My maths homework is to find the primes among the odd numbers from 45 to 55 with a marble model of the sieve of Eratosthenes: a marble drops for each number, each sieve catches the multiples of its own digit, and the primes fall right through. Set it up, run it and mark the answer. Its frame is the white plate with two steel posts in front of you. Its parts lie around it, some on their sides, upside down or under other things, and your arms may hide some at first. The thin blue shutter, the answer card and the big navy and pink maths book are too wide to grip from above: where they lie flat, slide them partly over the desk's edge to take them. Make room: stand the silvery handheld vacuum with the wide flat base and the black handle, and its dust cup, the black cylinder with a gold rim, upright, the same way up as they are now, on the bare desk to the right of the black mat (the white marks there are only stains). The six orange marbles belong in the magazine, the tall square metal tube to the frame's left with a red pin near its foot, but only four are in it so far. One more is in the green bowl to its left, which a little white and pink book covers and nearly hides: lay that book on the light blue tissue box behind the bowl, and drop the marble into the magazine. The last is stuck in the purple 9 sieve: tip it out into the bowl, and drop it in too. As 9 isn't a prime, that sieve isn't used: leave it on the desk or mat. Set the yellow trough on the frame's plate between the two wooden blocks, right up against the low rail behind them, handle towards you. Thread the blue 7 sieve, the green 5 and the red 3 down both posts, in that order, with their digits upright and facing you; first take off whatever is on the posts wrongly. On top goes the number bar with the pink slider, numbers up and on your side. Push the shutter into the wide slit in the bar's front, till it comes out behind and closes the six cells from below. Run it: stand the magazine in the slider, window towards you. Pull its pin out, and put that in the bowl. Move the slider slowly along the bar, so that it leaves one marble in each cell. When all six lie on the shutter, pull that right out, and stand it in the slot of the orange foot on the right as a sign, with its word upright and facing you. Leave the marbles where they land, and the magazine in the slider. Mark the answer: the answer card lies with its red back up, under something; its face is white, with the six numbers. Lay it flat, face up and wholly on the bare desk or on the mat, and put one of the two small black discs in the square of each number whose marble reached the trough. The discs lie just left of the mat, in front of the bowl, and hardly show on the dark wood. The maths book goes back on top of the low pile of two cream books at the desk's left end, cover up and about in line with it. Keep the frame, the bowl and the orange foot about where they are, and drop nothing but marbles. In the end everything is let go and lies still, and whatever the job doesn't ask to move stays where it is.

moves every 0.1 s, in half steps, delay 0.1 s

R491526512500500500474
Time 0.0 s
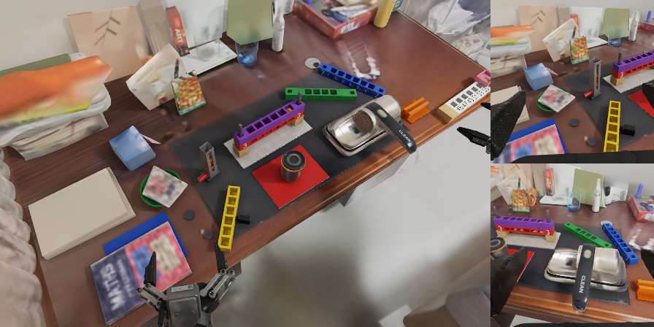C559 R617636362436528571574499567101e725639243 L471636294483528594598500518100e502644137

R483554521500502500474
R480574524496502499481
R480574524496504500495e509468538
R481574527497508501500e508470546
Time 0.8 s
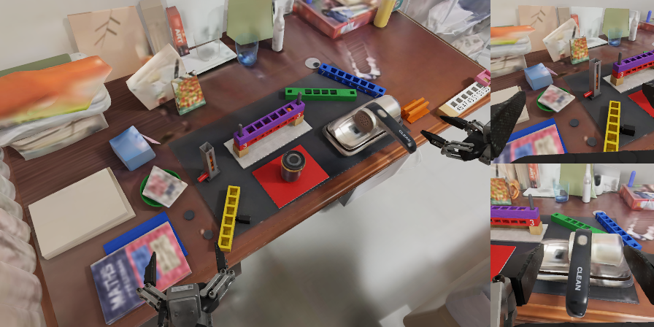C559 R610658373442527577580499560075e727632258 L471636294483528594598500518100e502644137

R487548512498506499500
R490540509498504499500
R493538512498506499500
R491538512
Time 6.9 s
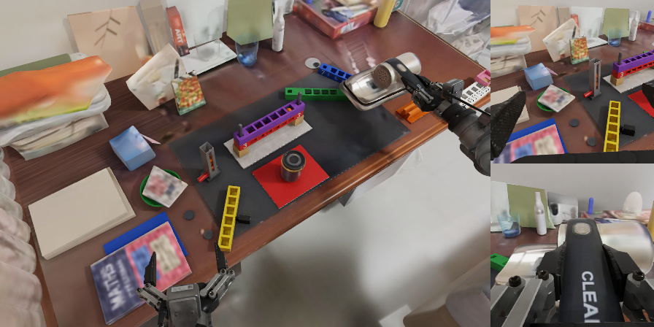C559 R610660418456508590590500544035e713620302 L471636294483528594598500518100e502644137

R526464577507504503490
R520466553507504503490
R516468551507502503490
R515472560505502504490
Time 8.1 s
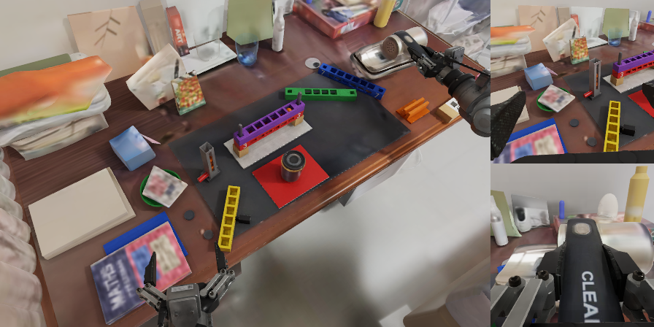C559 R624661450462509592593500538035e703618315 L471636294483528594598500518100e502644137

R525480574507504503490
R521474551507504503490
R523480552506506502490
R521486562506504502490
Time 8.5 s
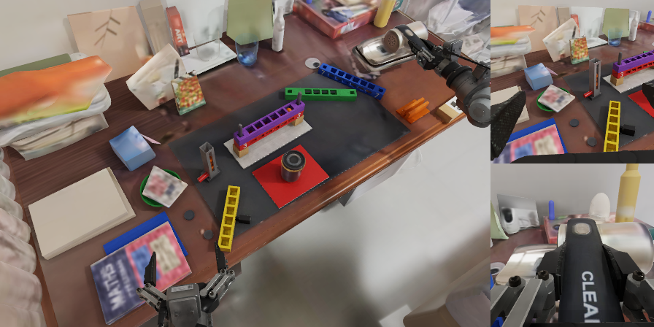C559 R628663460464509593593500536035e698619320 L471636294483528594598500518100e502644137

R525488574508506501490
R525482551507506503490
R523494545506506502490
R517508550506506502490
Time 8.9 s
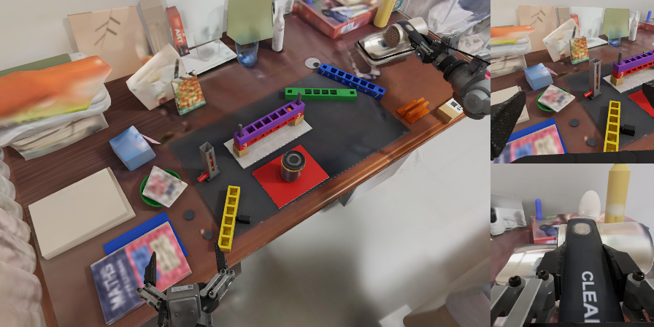C559 R632666470467509594594500533035e691621325 L471636294483528594598500518100e502644137

R518514554506506502490
R517500539506506502490
R515498523508504501490
R506500513507502503490
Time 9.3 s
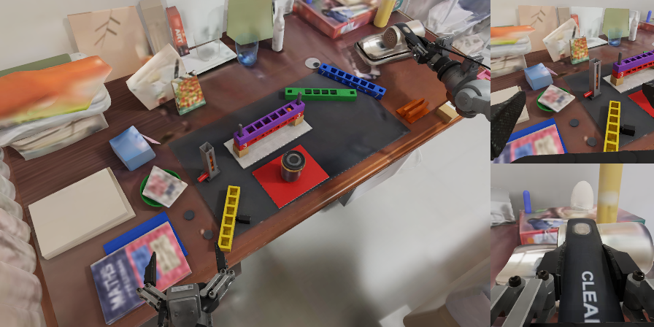C559 R635673477470509595595500530035e685625329 L471636294483528594598500518100e502644137

R499508508
R500496506
R501486509504502501490
R501486509502502501490
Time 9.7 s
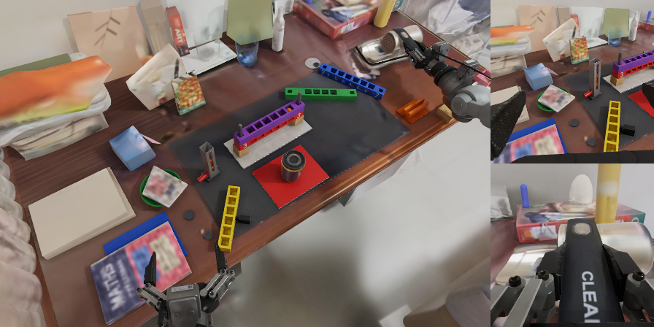C559 R635678477470509595595500530035e683628331 L471636294483528594598500518100e502644137

R499492508500500500490
R498492506e489486506
R499496504498500499490e489486506
R497502503
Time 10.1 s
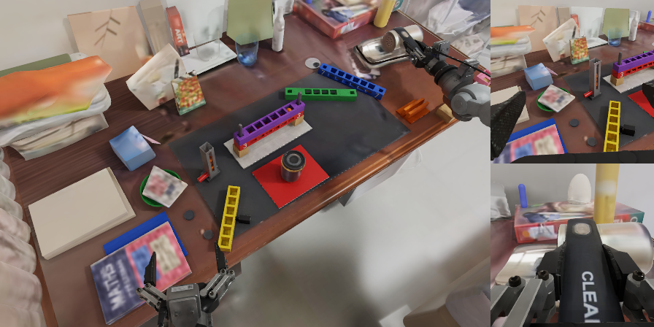C559 R635678478470510595596500530035e682627331 L471636294483528594598500518100e502644137

R499508502496500499490
R499510502
R497508501496500499536
R498508499498500499536
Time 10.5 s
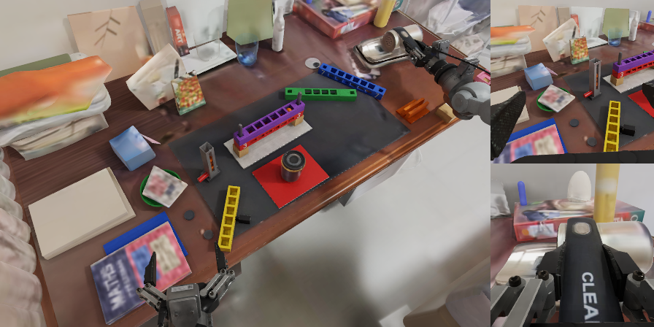C559 R635678478471512595596500530036e681626331 L471636294483528594598500518100e502644137

R498506499500500500532
R496504499500500500513
R496504499
R496504500
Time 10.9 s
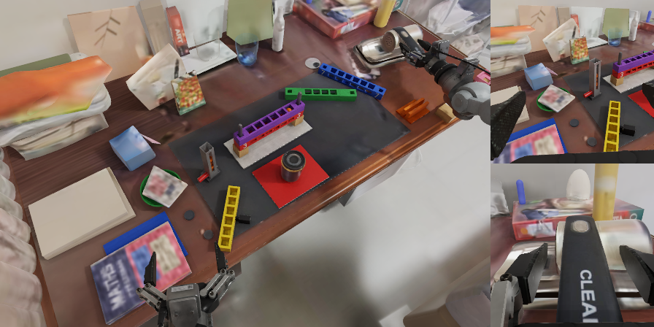C559 R636679478471512595596500529069e682626331 L471636294483528594598500518100e502644137

R496504500
R496504499
R498504499
R498504499
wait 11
R501468481
R506432464
R487428452500496500531
R460454444498490499531
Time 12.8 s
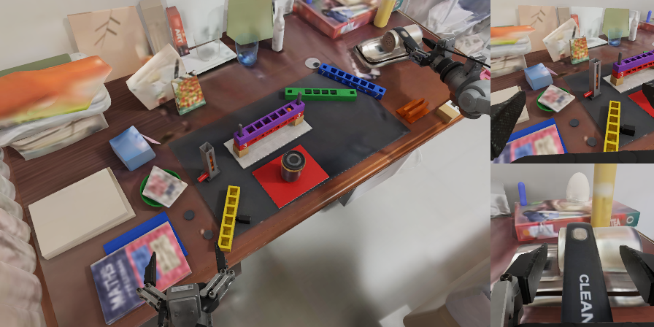C559 R637673474471514595596499529073e687621328 L471636294483528594598500518100e502644137

R447476439496488500522
R454478441496492500506
R450484440496492499500
R445488438496490499500
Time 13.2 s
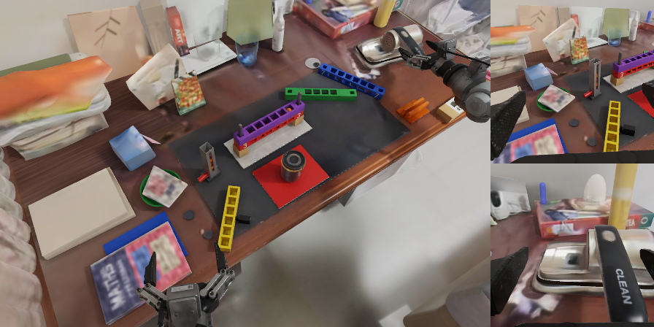C559 R628669462466518592594498535100e695617322 L471636294483528594598500518100e502644137

R465488458497494501500
R467488459499496502500
R461488451498494499500
R449490439496492499500
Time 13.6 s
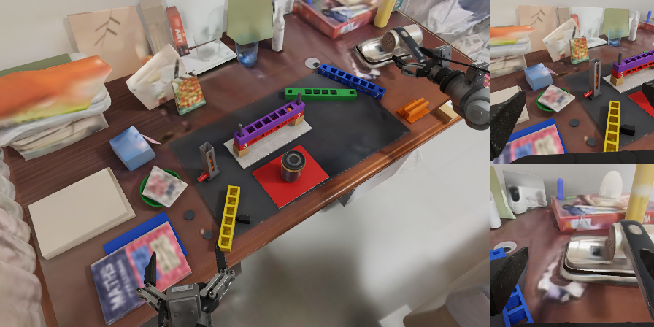C559 R620669453462520590592498539100e698615319 L471636294483528594598500518100e502644137

R464486460
R463490458500494500500
R461492451498494499500
R452490441498494499500
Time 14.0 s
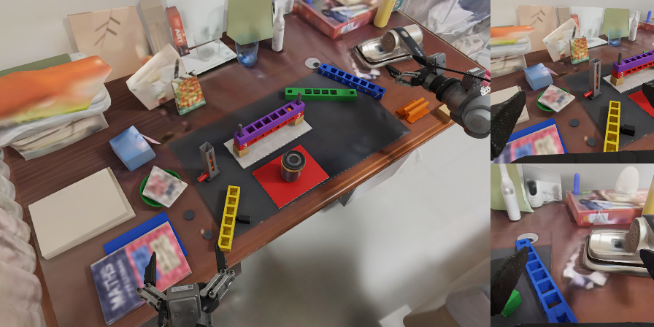C559 R613669443459523588591497542100e701615317 L471636294483528594598500518100e502644137

R463486458
R463490458499494502500
R461492451498494499500
R454492441498494499500
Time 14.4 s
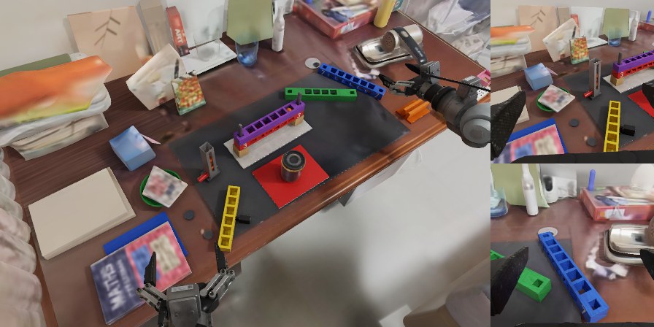C559 R605669434457525587589497545100e702614315 L471636294483528594598500518100e502644137

R465490458
R465492458500494500500
R461492451498494499500
R450492440498494499500
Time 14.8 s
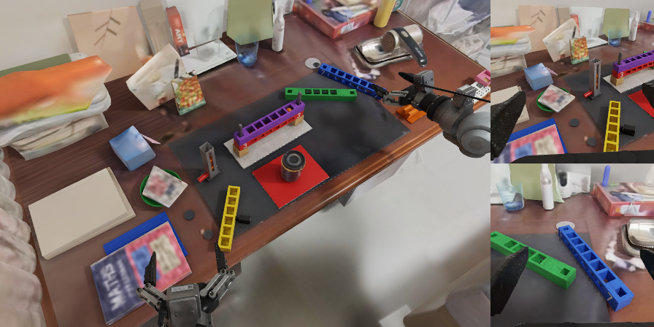C559 R598670424454527585587497548100e703614314 L471636294483528594598500518100e502644137

R465490458
R461492457499494502500e503508499
R459492452498494499500e500508500
R450494440498494499500
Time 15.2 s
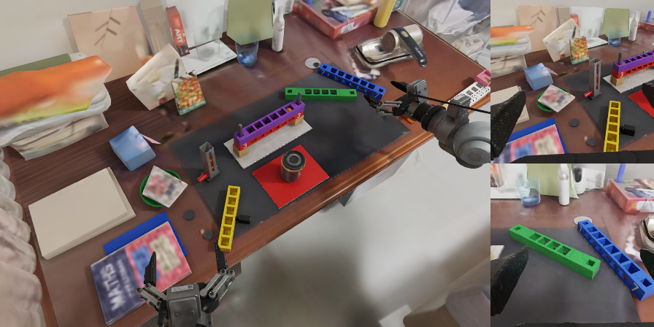C559 R590670415452529583586497551100e703614314 L471636294483528594598500518100e502644137

R463490458
R461494457499494502500
R459494452498494499500
R449494439498492499500
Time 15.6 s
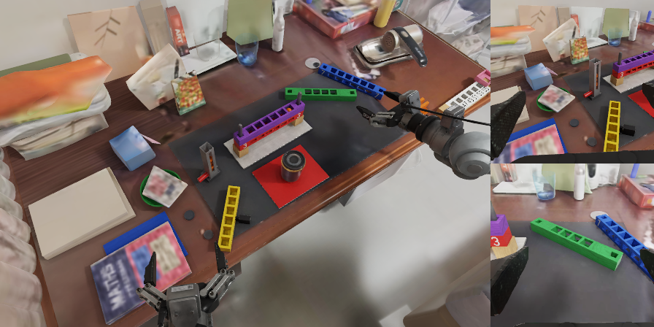C559 R583671406450531581584497554100e702614316 L471636294483528594598500518100e502644137

R463492458
R465494458499496502500
R459496452498496499500
R447496439498492499500
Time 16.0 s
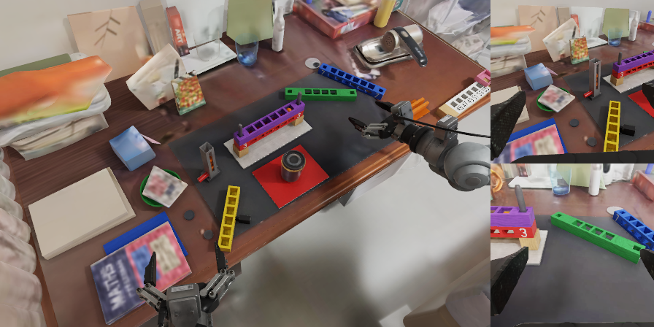C559 R575672396448533579583497556100e699614318 L471636294483528594598500518100e502644137

R463494458499494502500
R467498457497494501500
R461500451498494499500
R449500439498492499500
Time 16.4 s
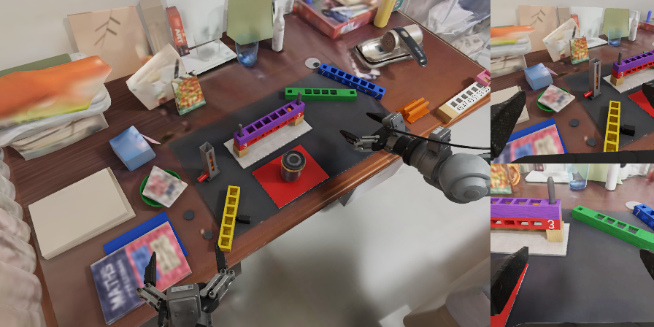C559 R568673387445535576580497560100e695613322 L471636294483528594598500518100e502644137

R463498458
R465498458497494501500
R461502452
R450502440498492499500
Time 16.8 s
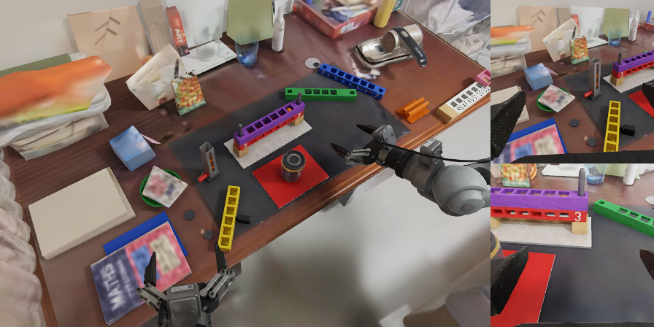C559 R560674377443537573578498562100e689612326 L471636294483528594598500518100e502644137

R464500456498492499500
R468500462497494501500
R460506454497494501500
R453508443498492499500
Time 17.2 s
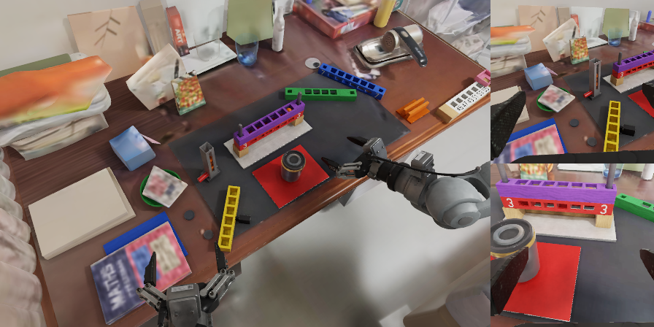C559 R553677368440539570575498566100e682612330 L471636294483528594598500518100e502644137

R467504459e470512516
R472504468497496501500e478514513
R475506471497494501500
R476504473
